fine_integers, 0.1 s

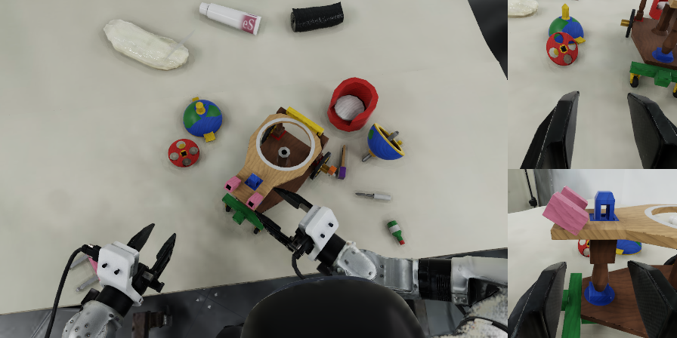R 262 2 103, 72 70 -1, 70 -72 0, 46. L 235 181 98, 82 -51 -27, -51 -86 6, 36. Camera 94 49 686, 37 -5 -93, -13 -99 0
26199,212,10251,-17745,-7180,-17627,4557,23535,18122,9750,21849,-5503,16222,3639

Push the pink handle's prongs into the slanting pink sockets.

26208,210,10260,-17731,-7181,-17618,4548,22350,21576,8191,22943,-3960,16409,3774
